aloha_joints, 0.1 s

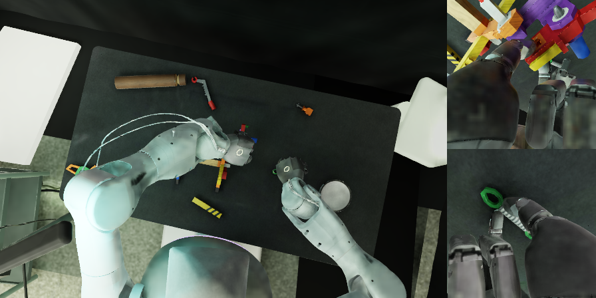R joints 50 -59 15 107 -138 31 -18, 399 -229 11, 9 -33 -94, -96 -28 0, 8, tips -44 -88 193, -42 -102 194, -27 -79 96, -7 -82 91, 12 -87 82. L joints 124 -11 -54 86 -103 -27 25, 431 -26 159, 22 -4 -97, 2 -100 5, 12, tips -46 84 191, -48 107 193, -26 78 96, -7 82 92, 11 86 82. Camera 381 10 1287, 4 1 -100, 16 -99 0
[2.163, -0.184, -0.945, 1.492, -1.802, -0.466, 0.435, 0.12, -0.046, 0.084, 0.191, -0.048, 0.107, 0.193, -0.026, 0.078, 0.096, -0.007, 0.082, 0.092, 0.011, 0.086, 0.082, 0.869, -1.037, 0.267, 1.871, -2.417, 0.535, -0.316, 0.09, -0.044, -0.088, 0.193, -0.042, -0.102, 0.194, -0.027, -0.079, 0.096, -0.007, -0.082, 0.091, 0.012, -0.087, 0.082]

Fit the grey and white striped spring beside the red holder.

[2.175, -0.190, -0.941, 1.497, -1.801, -0.467, 0.433, 0.06, -0.046, 0.084, 0.191, -0.048, 0.107, 0.192, -0.026, 0.078, 0.097, -0.007, 0.082, 0.092, 0.011, 0.086, 0.082, 0.869, -1.037, 0.267, 1.871, -2.417, 0.535, -0.316, 0.00, -0.044, -0.088, 0.193, -0.042, -0.102, 0.194, -0.027, -0.079, 0.096, -0.007, -0.082, 0.091, 0.012, -0.087, 0.082]
